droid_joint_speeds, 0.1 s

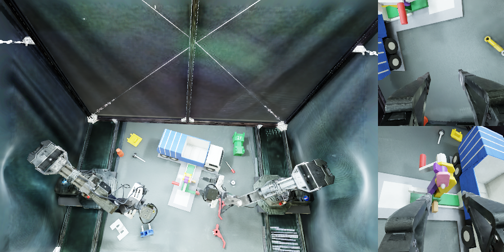R joints 17 -9 49 -95 41 96, 15 -68 167, 42 78 -46, 88 -24 40, 41. L joints -32 -19 43 35 59 -25, -45 187 153, 31 -42 -85, -84 31 -45, 40. Camera -218 11 1257, 44 -2 -90, 3 -100 3

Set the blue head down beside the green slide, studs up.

[0.17, -0.52, 0.14, 1.08, -0.01, -0.99, 0.36, -0.09, 0.41, -0.40, -0.41, 0.19, -0.45, 0.35]
